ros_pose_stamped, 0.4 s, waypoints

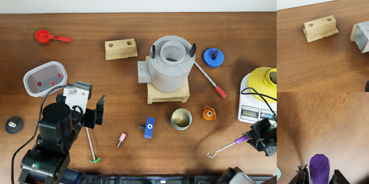R 159 -332 103, 13 25 -96, -86 -46 -23, 15. L 254 186 262, 84 -20 -50, -24 -97 -1, 85. Camera 30 33 898, 35 1 -94, 1 -100 -1
right_pose: {position: {x: 0.1592, y: -0.3324, z: 0.1025}, orientation: {x: -0.853, y: 0.503, z: 0.009, w: 0.140}}
right_gripper: {position: 0.0149}
left_pose: {position: {x: 0.2537, y: 0.1861, z: 0.2619}, orientation: {x: 0.860, y: -0.108, z: 0.496, w: 0.055}}
left_gripper: {position: 0.0847}

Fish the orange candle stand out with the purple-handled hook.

right_pose: {position: {x: 0.1426, y: -0.3426, z: 0.0428}, orientation: {x: -0.763, y: 0.627, z: 0.124, w: 0.095}}
right_gripper: {position: 0.0000}
left_pose: {position: {x: 0.2540, y: 0.1864, z: 0.2617}, orientation: {x: 0.863, y: -0.106, z: 0.491, w: 0.058}}
